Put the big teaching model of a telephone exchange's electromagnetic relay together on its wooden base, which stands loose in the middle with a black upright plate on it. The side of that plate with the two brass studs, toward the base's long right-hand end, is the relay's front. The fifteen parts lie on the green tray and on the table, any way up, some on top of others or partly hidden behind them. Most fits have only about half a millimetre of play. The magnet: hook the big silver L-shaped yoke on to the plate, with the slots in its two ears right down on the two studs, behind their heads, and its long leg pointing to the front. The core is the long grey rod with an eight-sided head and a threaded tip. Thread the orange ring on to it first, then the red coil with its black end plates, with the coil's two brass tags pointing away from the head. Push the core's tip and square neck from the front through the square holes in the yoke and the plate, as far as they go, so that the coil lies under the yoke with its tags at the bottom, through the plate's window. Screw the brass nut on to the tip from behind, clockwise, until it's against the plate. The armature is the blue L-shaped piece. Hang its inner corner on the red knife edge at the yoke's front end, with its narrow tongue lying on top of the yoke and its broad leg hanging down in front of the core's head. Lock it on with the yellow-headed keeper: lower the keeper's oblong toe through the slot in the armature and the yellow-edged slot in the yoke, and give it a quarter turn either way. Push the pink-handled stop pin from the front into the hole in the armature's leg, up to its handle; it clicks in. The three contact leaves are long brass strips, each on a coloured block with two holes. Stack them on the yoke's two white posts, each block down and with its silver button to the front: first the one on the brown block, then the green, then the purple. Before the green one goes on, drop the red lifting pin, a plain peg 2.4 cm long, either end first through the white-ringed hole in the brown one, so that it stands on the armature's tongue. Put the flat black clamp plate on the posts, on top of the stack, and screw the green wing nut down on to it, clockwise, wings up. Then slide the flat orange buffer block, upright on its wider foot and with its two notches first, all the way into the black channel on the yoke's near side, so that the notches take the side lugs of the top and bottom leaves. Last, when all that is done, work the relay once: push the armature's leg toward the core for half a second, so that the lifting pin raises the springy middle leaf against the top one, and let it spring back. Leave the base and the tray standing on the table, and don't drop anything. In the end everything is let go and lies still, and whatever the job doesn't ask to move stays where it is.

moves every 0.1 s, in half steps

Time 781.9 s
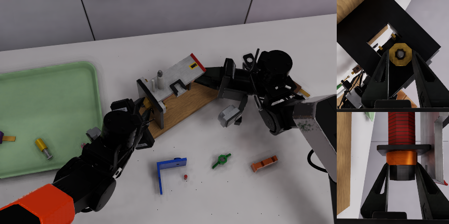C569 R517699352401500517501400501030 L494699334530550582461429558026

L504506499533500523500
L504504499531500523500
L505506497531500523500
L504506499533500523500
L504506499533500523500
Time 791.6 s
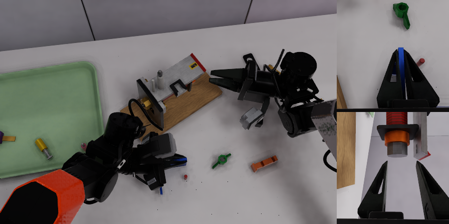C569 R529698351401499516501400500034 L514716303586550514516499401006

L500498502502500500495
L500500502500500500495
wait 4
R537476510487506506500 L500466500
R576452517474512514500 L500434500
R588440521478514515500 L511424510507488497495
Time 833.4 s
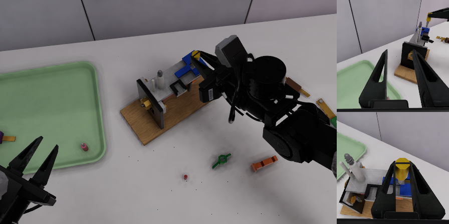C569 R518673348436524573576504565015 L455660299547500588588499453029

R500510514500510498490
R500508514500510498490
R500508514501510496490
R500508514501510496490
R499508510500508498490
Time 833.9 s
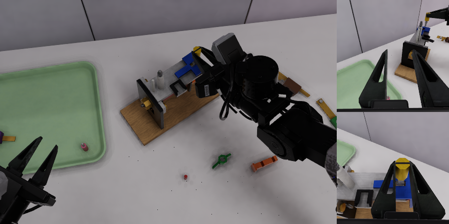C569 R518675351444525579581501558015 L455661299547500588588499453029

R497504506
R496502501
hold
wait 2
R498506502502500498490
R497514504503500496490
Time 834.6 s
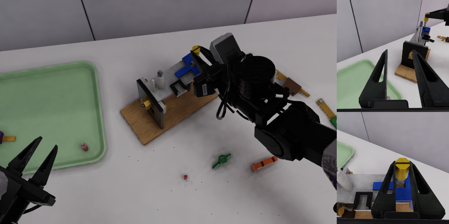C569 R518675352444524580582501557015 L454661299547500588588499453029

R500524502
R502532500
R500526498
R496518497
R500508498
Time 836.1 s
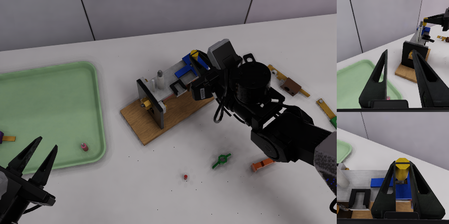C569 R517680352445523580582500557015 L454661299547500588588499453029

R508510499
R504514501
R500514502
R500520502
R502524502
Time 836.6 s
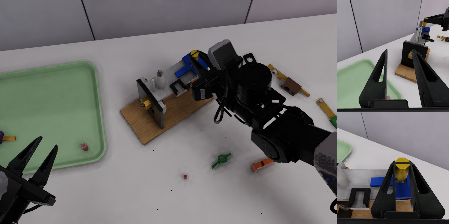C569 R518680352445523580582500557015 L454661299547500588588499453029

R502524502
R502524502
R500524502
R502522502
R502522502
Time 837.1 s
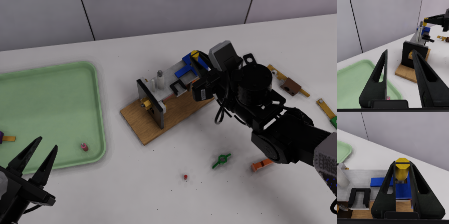C569 R518680352444522580582500557015 L454661299547500588588499453029

R500522502
R500522502
R502520502
R502520502
R500520502
R500522502
R500522502
R500520502
R502510500
R502500500494500497490
R502492500
R504486499
R505490497
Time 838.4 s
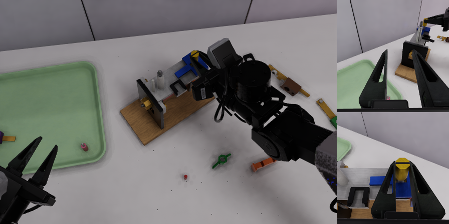C569 R518680352445526579582500557015 L454661299547500588588499453029

R505494495
R504492499
R504494503
R500494502
R496492499
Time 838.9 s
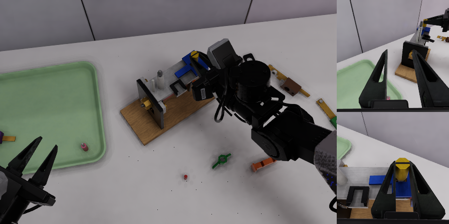C569 R518681352444526579582500558015 L454661299547500588588499453029

R497490495
R499488494
R503488494
R507488495
R507492497
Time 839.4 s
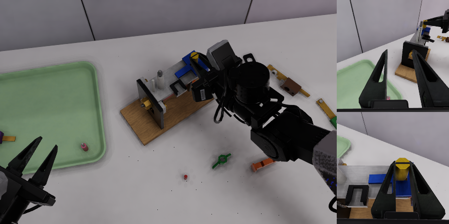C569 R518682352445526579582500557015 L454661299547500588588499453029

R506494501
R504494503
R502492502
R498494500
R495496495
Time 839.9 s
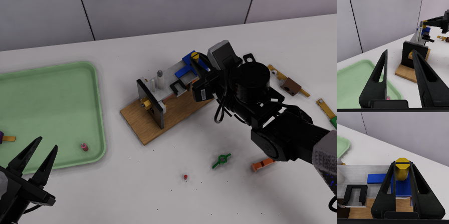C569 R518683352445526579582500557015 L454661299547500588588499453029

R496500497
R500502500
hold
hold
hold
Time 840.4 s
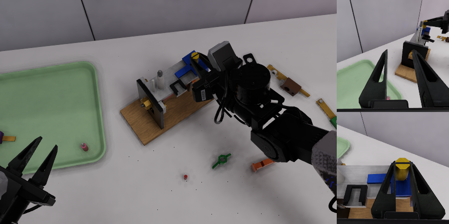C569 R518683352445525580582500557015 L454661299547500588588499453029

hold
R498498498500488500490
R498492498502474500490
R498492498502468502490
R500498500500470500490
R502498500500470500490
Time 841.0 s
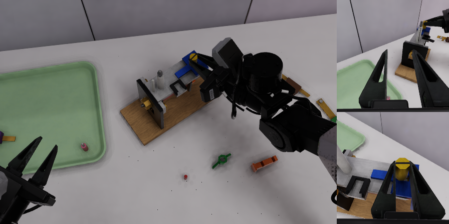C569 R517683351427524564566500575015 L454661299547500588588499453029

R504498503500470500490
R504498503500472500490
R504498503500472500490
R504496503500472500490
R504498503500472498490
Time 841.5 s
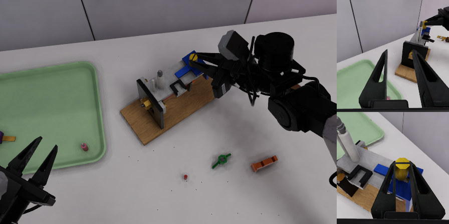C569 R517683351413524542543500590015 L454661299547500588588499453029

R504498503500470498490
R503496505500470500490
R503496505498470502490
R503498505498472500490
R503498505498484500538
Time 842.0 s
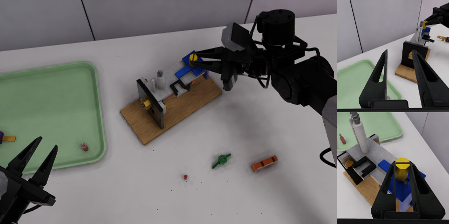C569 R517683351405524518519500598019 L454661299547500588588499453029

R503498505498496500538
R502494500502500500529
R502486498504500503510
R502484498
R502484498
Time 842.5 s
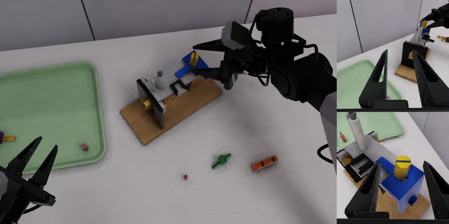C569 R517684352405525517518501598052 L454661299547500588588499453029

R502488498
R502490498
R498490498502514500500
R496492497500530500500
R496492489500534500500
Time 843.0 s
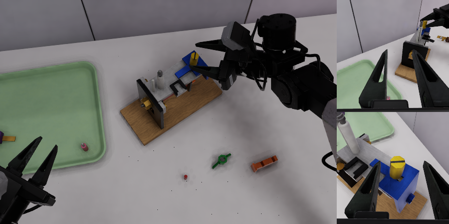C569 R518684353408525531532501595052 L454661299547500588588499453029

R496488485504534501500
R501488492504534503500
R499490490502534502500
R499494492500534500500
R498494490500534500500
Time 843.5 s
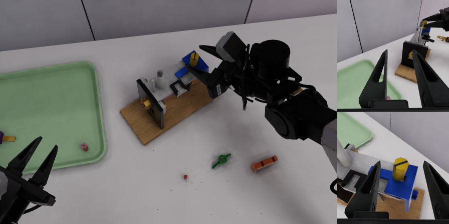C569 R518683352423525559561500579052 L454661299547500588588499453029

R499494494502534500500
R497494493502534502500
R497496493500534502500
R497498493500534500500
R497500493500518500500
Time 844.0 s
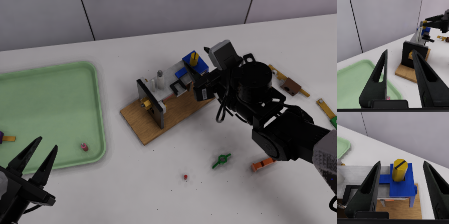C569 R518682352444524579582500558052 L454661299547500588588499453029

R495500493
hold
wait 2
R502504502493498509500
R505506505485498518500
R507504507490500511500
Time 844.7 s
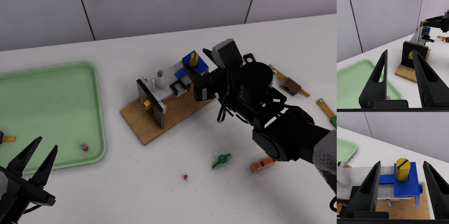C569 R518682352442525578581509558052 L454661299547500588588499453029

R503504505
R498502500498498500460
R498502500498498500460
R498502500500500500462
R500498502502500500481
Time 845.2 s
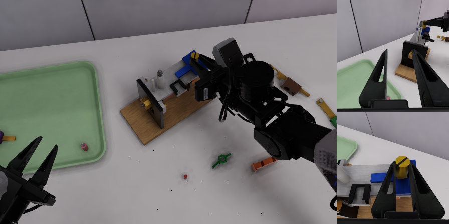C569 R518683351441526576580510559015 L454661299547500588588499453029

R500500502500502500486
R500498502500502500486
R502498502500500500486
hold
hold
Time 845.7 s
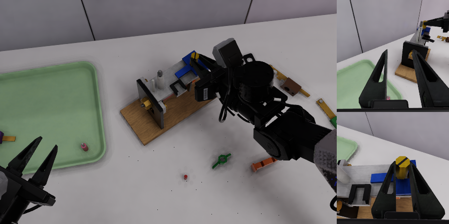C569 R518683351441526577581510558015 L454661299547500588588499453029

hold
hold
R500498502504488499490
R500498502506476499490
R502498502506470499490
R502498502506470499490
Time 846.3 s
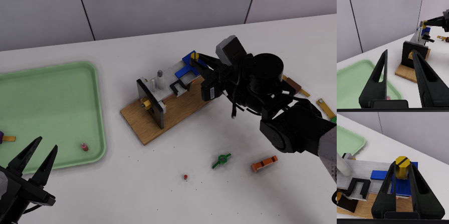C569 R518683351429524566569508572015 L454661299547500588588499453029

R502500502504472499490
R502502502502472498490
R502502502502470498490
R500504502504470499490
R500504502504470499490
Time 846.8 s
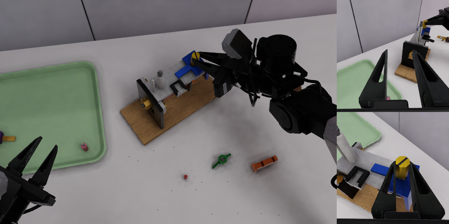C569 R519683352414523546548504588015 L454661299547500588588499453029

R498504502503470496490
R498504502503470496490
R498504502502470498490
R498504502500470498490
R500504502500470498490
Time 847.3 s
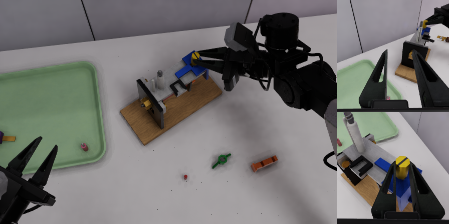C569 R519683352405524522523501597015 L454661299547500588588499453029

R500504502498482498490
R500504502
R496502497
R496502497
R496500497
R496500497
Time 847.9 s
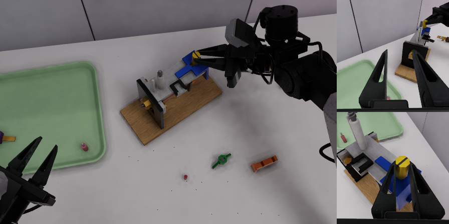C569 R519683352405525517518501598015 L454661299547500588588499453029

hold
R498500498502500500526
R500500498502500500526
R500502498500500500520
R500504498
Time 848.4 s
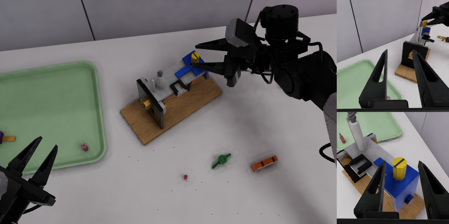C569 R519682352404524517518499598039 L454661299547500588588499453029

R500504498
hold
hold
hold
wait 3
R521494495
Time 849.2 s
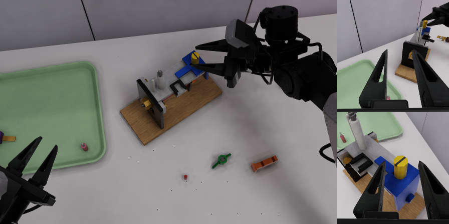C569 R519683352405524517518500598040 L454661299547500588588499453029

R544488490
R556480490 L501532504487494504517
R554476492 L505562507475490508517
R533482493 L510552503477496507509
R515490496 L510552503477496507500
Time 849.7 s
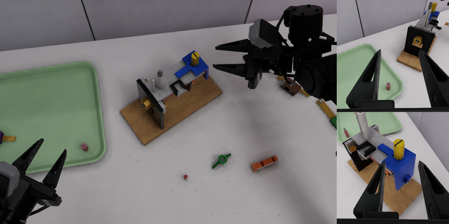C569 R529680350405524518518500598040 L454670300541515590591498459045

R503496496 L505564507472490510500
L510550503479496507500
L509550505477496507500
L505564509470490510500
L507550505477494507500
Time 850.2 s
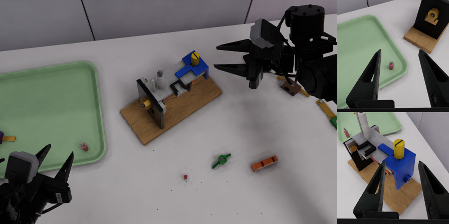C569 R530680350405524518518500598040 L454684301531537588595497468045

L509554505477494507500
L507566507473490508500
L510552503477496507500
L510550503477496507500
L505550507479492507500
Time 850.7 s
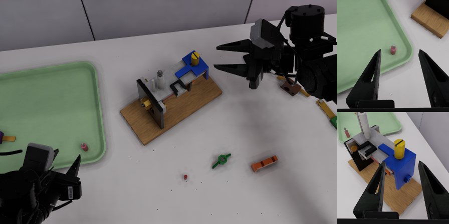C569 R530680350405524518518500598040 L455696302522554581597497476045

L507554505477494507500
L506536503485498504500
L506528503487498504500
L504528503487496504500
L506526503490496502500
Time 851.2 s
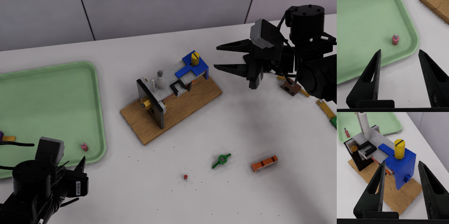C569 R530680350405524518518500598040 L455704303516564575598498481045

L506524503490498502500
L504520503492498503500
L504518503492498503500
L504518501492498503500
L504518501492498503500
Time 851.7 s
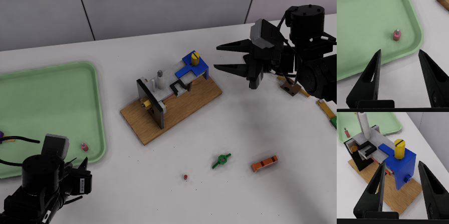C569 R530680350405524518518500598040 L455708303513570571599499483045

L504514501
L504508501
L504502501
hold
hold
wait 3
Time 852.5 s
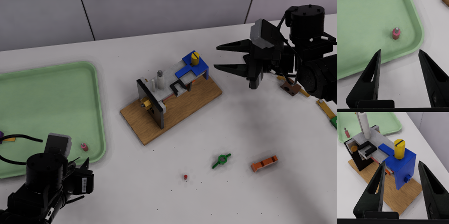C569 R530680350405524518518500598040 L456709303512571569599499483045

hold
L502510510500486500489
L505518521502470500489
L512526526500468502493
L515530524498472502500
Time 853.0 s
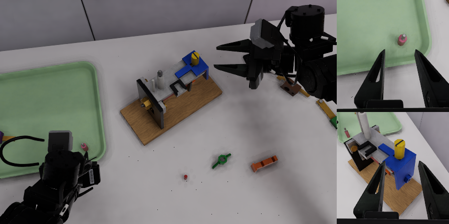C569 R530680350405524518518500598040 L456712307497570571600500505035

L512522516498486502500
L508522513498494502500
L504518517500492500500
L502518516500494500500
L502514512
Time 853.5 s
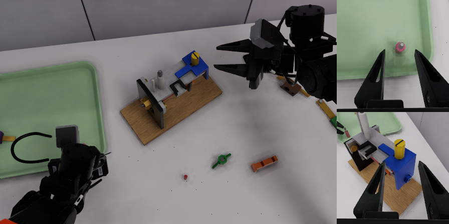C569 R530680350405524518518500598040 L457717311491571570599501512035

L499512510
L497510510
L495514509
L493514509
L493512505
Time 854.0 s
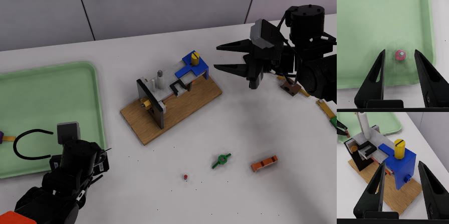C569 R530680350405524518518500598040 L457718313491570571599501513035

L496508501
L496504499
L496502499498500502466
L496502499498500502466
L498502500500500500480
